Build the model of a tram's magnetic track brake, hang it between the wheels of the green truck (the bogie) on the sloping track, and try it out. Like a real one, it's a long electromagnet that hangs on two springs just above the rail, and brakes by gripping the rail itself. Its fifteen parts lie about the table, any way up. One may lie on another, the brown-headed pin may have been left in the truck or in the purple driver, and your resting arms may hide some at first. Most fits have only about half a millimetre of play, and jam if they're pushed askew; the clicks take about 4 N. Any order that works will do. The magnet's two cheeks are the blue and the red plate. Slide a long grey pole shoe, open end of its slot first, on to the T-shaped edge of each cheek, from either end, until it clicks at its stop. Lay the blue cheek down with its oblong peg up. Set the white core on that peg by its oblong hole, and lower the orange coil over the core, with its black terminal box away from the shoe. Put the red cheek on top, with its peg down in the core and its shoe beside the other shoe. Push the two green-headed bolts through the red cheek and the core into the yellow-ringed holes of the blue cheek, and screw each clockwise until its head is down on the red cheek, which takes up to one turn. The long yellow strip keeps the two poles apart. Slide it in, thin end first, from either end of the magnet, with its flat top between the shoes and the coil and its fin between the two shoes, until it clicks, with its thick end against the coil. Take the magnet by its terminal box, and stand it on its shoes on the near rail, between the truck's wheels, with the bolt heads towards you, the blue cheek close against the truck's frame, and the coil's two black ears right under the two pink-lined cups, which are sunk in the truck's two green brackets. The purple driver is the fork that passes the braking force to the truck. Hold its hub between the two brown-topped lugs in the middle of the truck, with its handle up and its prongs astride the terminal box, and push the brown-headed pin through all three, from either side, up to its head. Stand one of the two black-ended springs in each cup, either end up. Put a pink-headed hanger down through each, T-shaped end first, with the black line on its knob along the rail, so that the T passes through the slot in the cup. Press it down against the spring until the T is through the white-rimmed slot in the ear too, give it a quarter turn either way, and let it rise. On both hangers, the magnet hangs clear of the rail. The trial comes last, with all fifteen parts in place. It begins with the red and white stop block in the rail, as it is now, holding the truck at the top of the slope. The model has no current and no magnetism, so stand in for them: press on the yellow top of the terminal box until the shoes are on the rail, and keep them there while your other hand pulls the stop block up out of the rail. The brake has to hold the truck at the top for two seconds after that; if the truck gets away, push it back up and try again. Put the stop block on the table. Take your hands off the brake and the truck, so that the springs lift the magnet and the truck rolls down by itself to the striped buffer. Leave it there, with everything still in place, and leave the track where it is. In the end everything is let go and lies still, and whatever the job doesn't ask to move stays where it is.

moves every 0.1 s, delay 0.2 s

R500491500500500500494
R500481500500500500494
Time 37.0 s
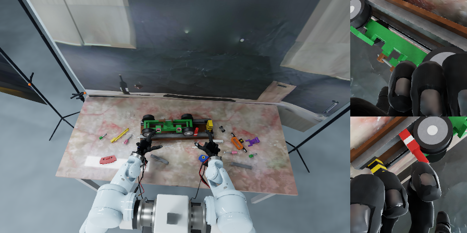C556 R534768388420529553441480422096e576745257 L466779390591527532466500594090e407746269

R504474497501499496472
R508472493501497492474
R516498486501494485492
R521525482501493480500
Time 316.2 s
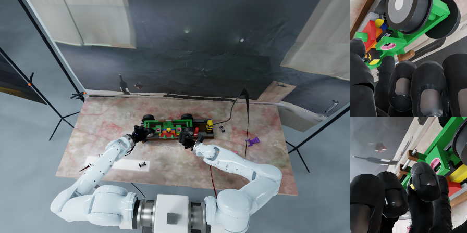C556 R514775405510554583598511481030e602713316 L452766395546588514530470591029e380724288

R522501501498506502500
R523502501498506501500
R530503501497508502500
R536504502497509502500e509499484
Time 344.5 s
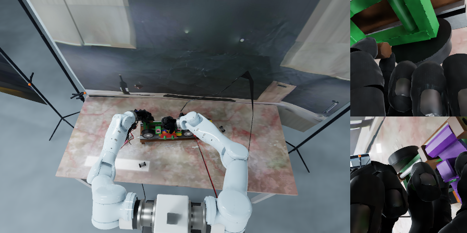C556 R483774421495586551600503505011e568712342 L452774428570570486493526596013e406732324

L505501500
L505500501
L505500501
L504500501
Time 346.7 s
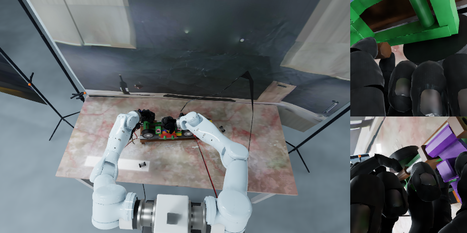C556 R483774421495586551600503504012e568712342 L458774429570570486494526596013e409733325

R500497503
R500496503
R500496502
R500496503
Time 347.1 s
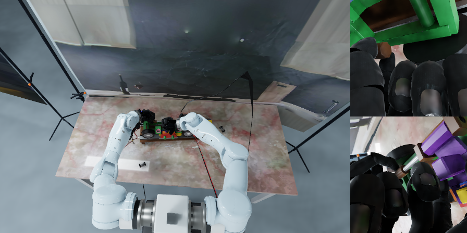C556 R483775421495587550600503505024e568712342 L458774429570570486494526596013e409733325

R501497503
R501497503
R500497503
R500497503
R500497503
R500497503
R500497503
R500497502
R500498501
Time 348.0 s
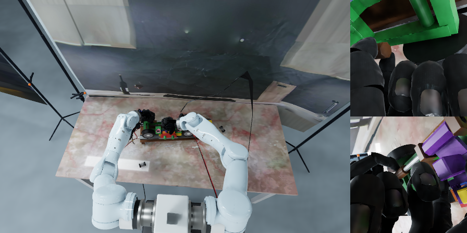C556 R483775421495586550600503505024e568712342 L458774429570570486494526596013e409733325

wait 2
L502501500
L505501500
L508501500
L510501500
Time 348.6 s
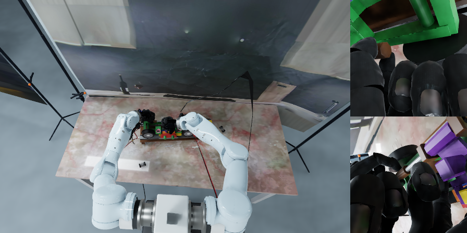C556 R483774421495586550600503505024e568712342 L458774429570570486493526596012e409733325

L512501500
L512501500
L511500500
L509500500
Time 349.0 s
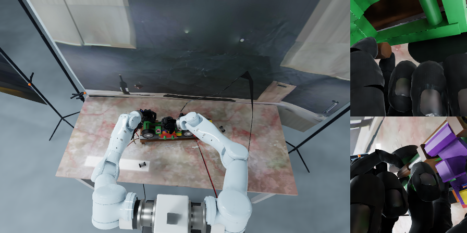C556 R483774421495586550600503505025e568712342 L461775429570570486493526596012e410734325

L508500500
L508500500
L508500500
L508500500
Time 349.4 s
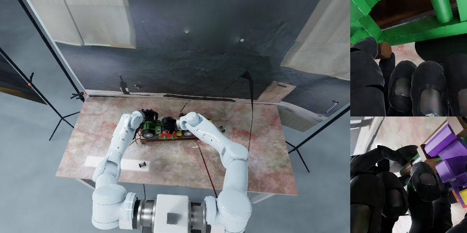C556 R483774421495586550600503505025e568712342 L464775429570570486493526596012e411734326

L508500500
L508500500
L507500500
L509500500
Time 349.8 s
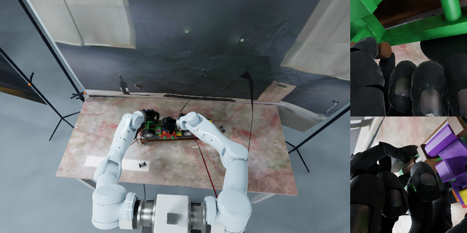C556 R483774421495586550600503505025e568712342 L466775430570570486493526596012e412734326

L510500500
L511500499
L512500499
L513500499
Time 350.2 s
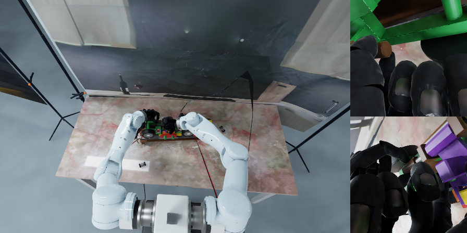C556 R483774421495586550600503505025e568712342 L466775430570571487492526596011e413734327

L514500498
L515500498500503499493
L509500499
L508500499
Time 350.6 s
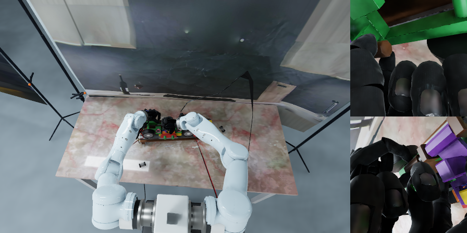C556 R483774421495586550600503505025e568712342 L469775430570570487493526596010e414734327

L506500498
L504500498
L504500498
L504500498
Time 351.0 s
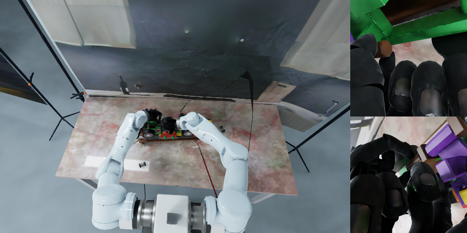C556 R483774421495586551600503505025e568712342 L470775430570570486493526596010e415734328

L504500498
L504500498
L504500498
L503500498
L503500498
L503500498
L503500498
L503500498
L503500499
L504500500
L504501500
L503501500
L503501500
L504501500
L505501500
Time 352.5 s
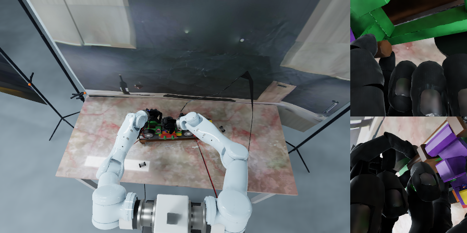C556 R483774421495586551600503505025e568712342 L471775431570570485494526596010e415734328

L506500500
L506500500
L507500500
L507500499
L506500499
L506500499
L506500499
L506500499
L506500499
L506500499
L506500499
L506500499
L506500499
L506500499
L506500499
L505500499
L504500499
L504500499501500499523
L504500499501500499523
L503500499500500499514
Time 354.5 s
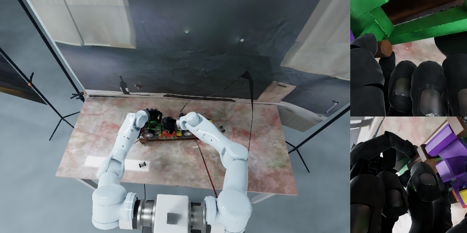C556 R483774421495586551600503505025e568712342 L471775431569571485494526596012e416734329

L498501501
L497501501
L497501501
L497501501
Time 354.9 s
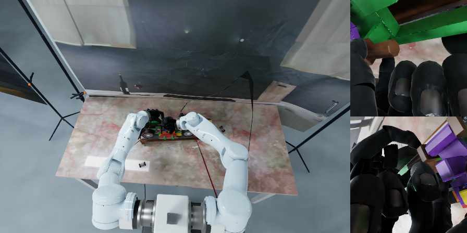C556 R483774421495586551600503505025e568712342 L473775430570570485495526596027e416734328

L490493501
L483485501
R501490497 L472474496504502505513
R501480495 L468469489507504509513
R507467494499504504515 L474475477512507516506
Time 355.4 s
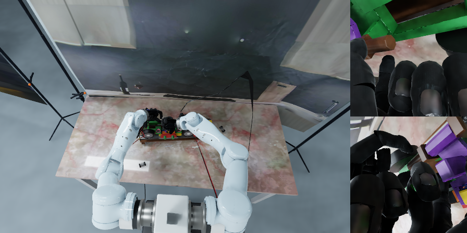C556 R483774421496586550600503504025e569712342 L469771430569570485495526597030e413733327

R514462492498509508515 L481483467516510522500
R527473496496516513507 L489488460516511523500
R534486499495520517500 L490489460516511523500
R540496502494523517500 L491490460516512523500
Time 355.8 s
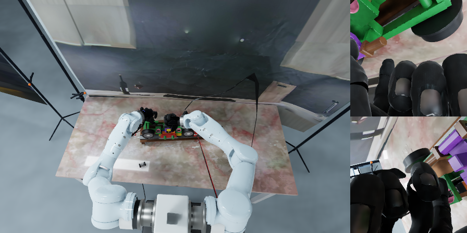C556 R489761419494587549599511493038e578711337 L459762420549587493503506600039e400732319

R539496501494523517500 L491491460516512523500
R538496501494522518500 L490502455512506521500
R539497502494522518500 L489512450508500518500
R539497502494523518500 L491529452500491510500
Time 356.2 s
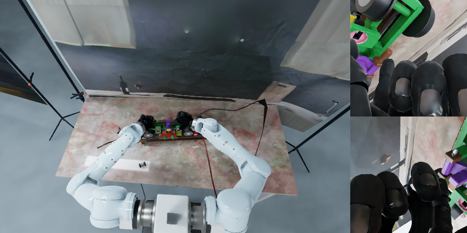C556 R505758420487588546585533460038e591717324 L455757405518598511519485597039e388728307

R539497502494523518500 L492541457495484503500
R539498502494523517500 L493546460493481500500
R540498503494523517500 L494547460492480499500
R539503502494522518500 L494547461492479499500
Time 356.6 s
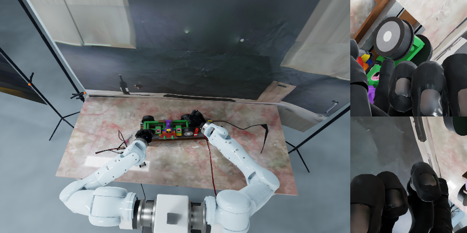C556 R522756422479587545555548432038e598721312 L449769388502599514504486599039e385729297

R539508503494522517500 L492547462492479499500
R540519503493523517500 L494541467493482499500
R539526503493523518500e493519481 L494534472495485500500
R540534502493523517500e488522482 L495525481496489500500
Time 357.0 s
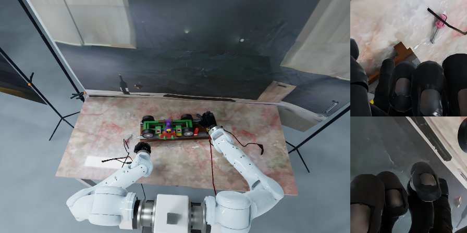C556 R539757423472584547515552416038e601725303 L446787373501600505474496597039e390736290

R541536503494524517500 L496519485497493500500
R541536504494524518500 L496509494499496500500
R540536503493523518500 L498504497
R542535504494523517500 L498500500
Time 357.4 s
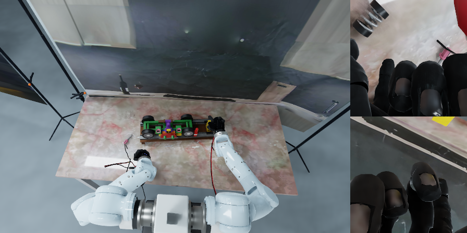C556 R555770425467580551472543414038e596733297 L445796366501600500461500592039e394739286

R542534504494524517500 L498500501e504503495
R542535504494524518500 L498500501e504503495
R541534504494524518500 L498500500
R537529503494521515500 L497500501
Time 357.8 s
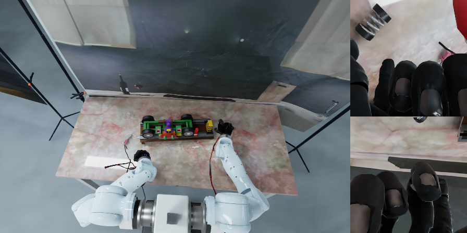C556 R572784426464575556436524427038e588739296 L445796365501600499461501592039e395740286

R530523504496517512500 L497500501
R522516503497512509500 L497500501
R515512502498509506500 L497500501
R508506501499505503500 L497500501
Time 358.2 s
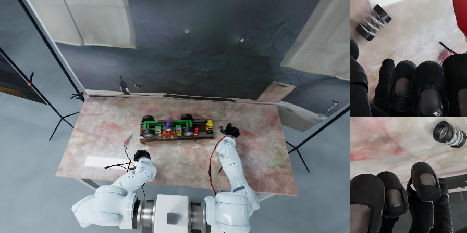C556 R585794427465572561416506446038e581743299 L445796365501600499461501592039e395740285

R501502500 L497500501
R500500500 L498500500
hold
hold
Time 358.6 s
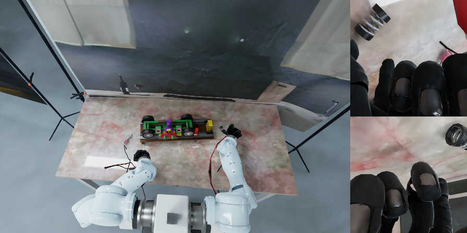C556 R589797427467571562412500452038e579744301 L444796365501600500460501592039e395740285

hold
L500507500
L500514500
L502523499500500500500
L502528499
L501526498
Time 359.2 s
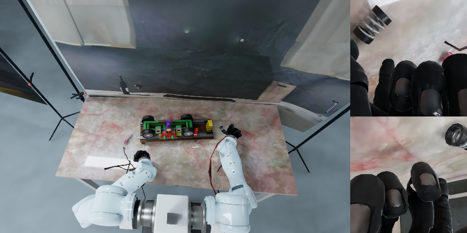C556 R589797427466571562412500452038e579744301 L444800366500600500461500592039e396741285

L500520499
L501512499
L501507499e507504495
L502503500e505503495
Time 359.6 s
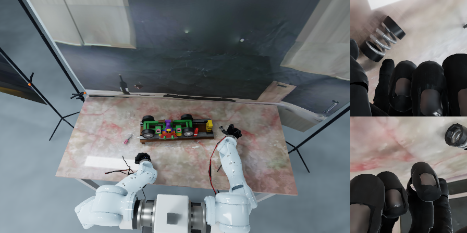C556 R588797427466571562412500452038e579744301 L444809366500600500461500592039e398742284

hold
L501500501500500500460
L500500501500500500460
L500500500500500500482
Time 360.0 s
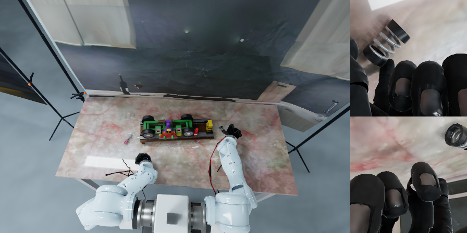C556 R588797427466571562412500452038e579744301 L444810365500600500461500592039e399743282

L501500500500500500482
L501500501500500500482
L501496500
L501492500
L501482501
L500475502
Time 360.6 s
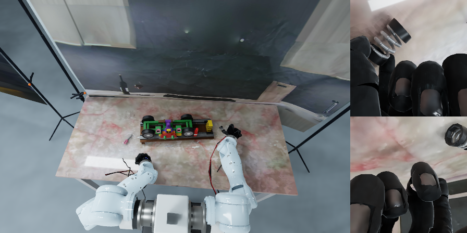C556 R588797427466571562412500452038e579744301 L444809365500600499461501592022e399743283

L501477503
L501483502
L500491501
L500496502
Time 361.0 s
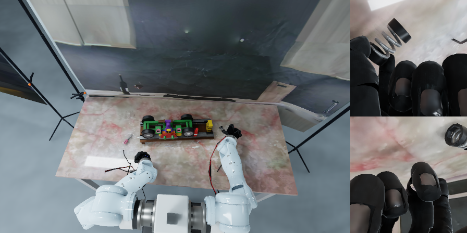C556 R588797427466571562412500452038e579744301 L444802365500600499461501592022e398742283

L500498501
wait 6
L502492506503499497490
L505484510506498493490
L507472516511496489490
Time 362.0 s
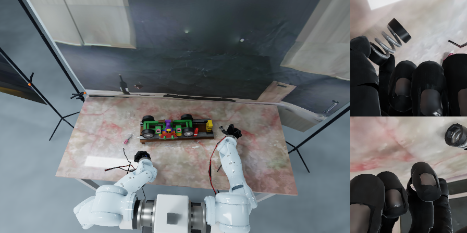C556 R588797427466571562412500452038e579744301 L445799366501600500461500592022e397741283

L508465520513495486490
L510459523515494483490
L510456525516494482490e512507482
L510455525516494483490e520512480
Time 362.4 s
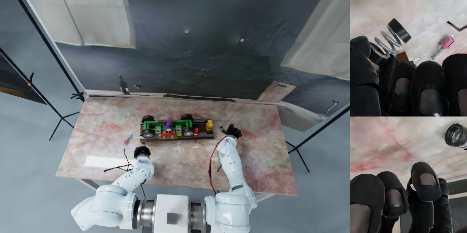C556 R588797427466571562412500452038e579744301 L448788373518597516455494589022e396741281

L510456524515492482490
L511460526516492480490
L512463528517493480490e537516484
L511478528517492480490e548518480
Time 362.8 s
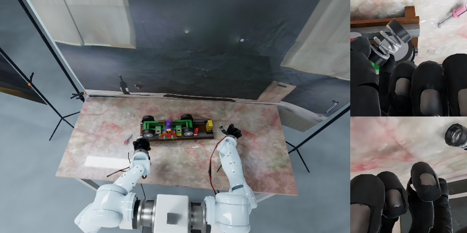C556 R588797427466571562412500452038e579744301 L454769384541583539445488582022e403744275

L511492527517492479490
L510506527516492480490
L511511527516492480490
L511515527515492479490
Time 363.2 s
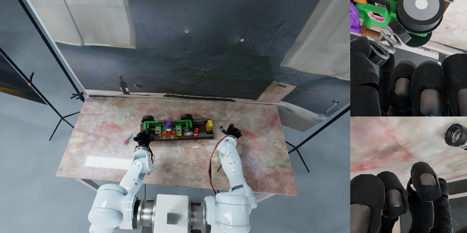C556 R588797427466571562412500452038e579744301 L460759396557553562433486573022e419750270

L512515528515492479490
L510513525513493483490
L509512521511495486490
L506509515508496490490
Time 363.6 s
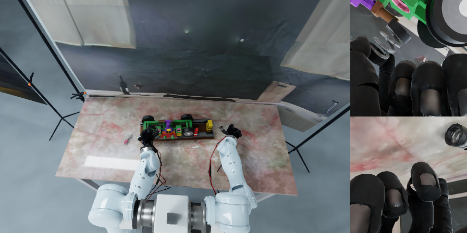C556 R588797427466571562412500452038e579744301 L465762407561518577423492563022e438753271

L505507511505497493490
L503504505502498496490
L501503501
L500501500
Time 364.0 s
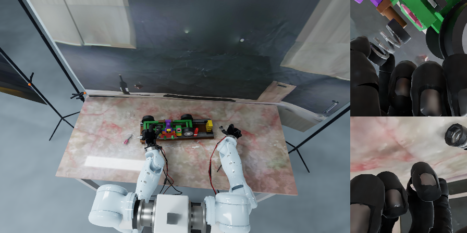C556 R588797427466571562412500452038e579744301 L467765413558501581419496558022e446754276

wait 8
L500503500
L500505500500501500490
L501506499
L500505499
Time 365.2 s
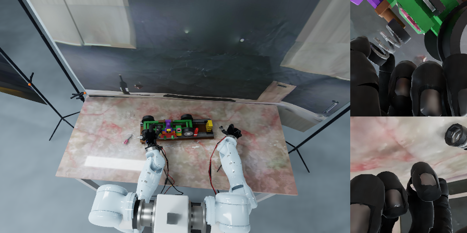C556 R588797427466571562412500452038e579744301 L467766413558501582418497558021e447753276

L500505500
L499505500
L499504500
L499504500
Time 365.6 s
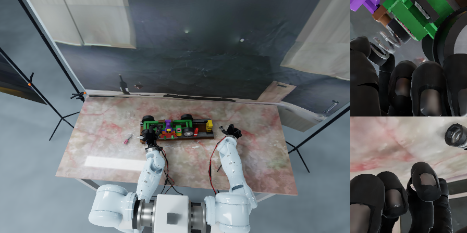C556 R588797427466571562412500452038e579744301 L468768413558501581419497558021e446753277

L500503500
L500503500
L500502500
hold
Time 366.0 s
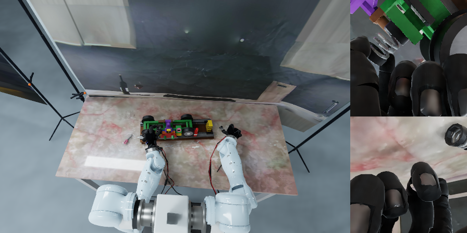C556 R588797427466571562412500452038e579744301 L467769413558501581419497558021e446754277

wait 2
L499501499
L498501499500501499490
L498501499
L499501498
L501501498
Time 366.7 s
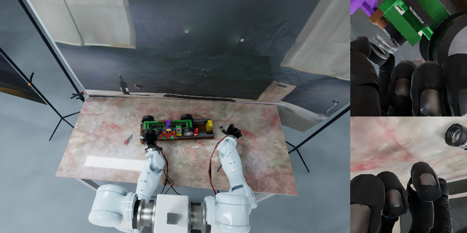C556 R588797427466571562412500452038e579744301 L467770413559500581419497559021e446754277

L502500499
L502499500
L502500500
L502500501
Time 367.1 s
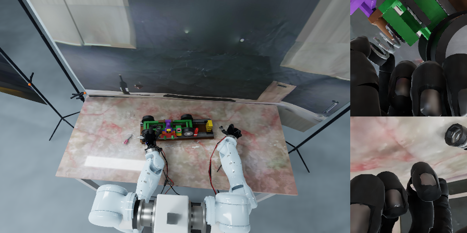C556 R588797427466571562412500452038e579744301 L467770412559501581419498559021e446754277

L502500502
L501499502
L501497502
L500497501
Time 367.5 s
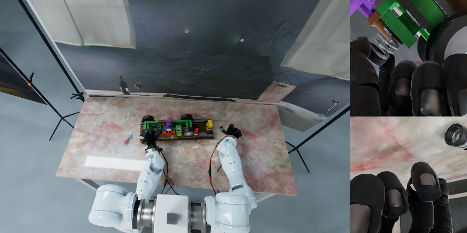C556 R588797427466571562412500452038e579744301 L467770412559501581419498559021e446754277

L499497501
L499497500
L499497499
L500498500
L501498500
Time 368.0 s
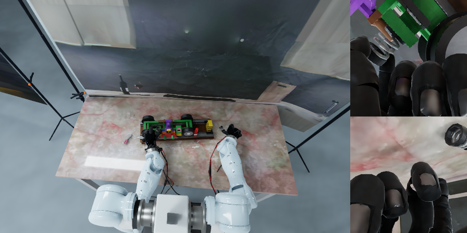C556 R588797427466571562412500452038e579744301 L467770413559501581419498559021e446754277

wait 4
R498506503 L501499500500500500521
R497512505500501500500 L501500500500500500521
R495520507500502500500 L499491497500500500515
R494525509 L496482494
